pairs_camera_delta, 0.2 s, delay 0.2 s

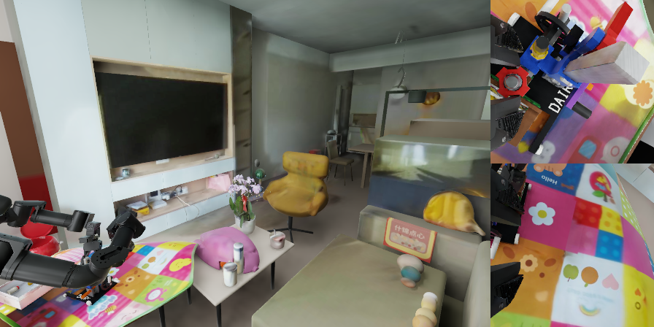R -687 481 1292, -20 72 67, 95 31 -5, 46. L -874 611 1300, 10 98 -18, -96 5 -26, 38. Camera 1021, 0 -97 -24

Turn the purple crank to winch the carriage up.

R: position x=+0 y=+0 z=+0 grip=+1 | L: position x=+0 y=-7 z=-2 rotation rx=+0.0 ry=+0.1 rz=+0.1 grip=+1
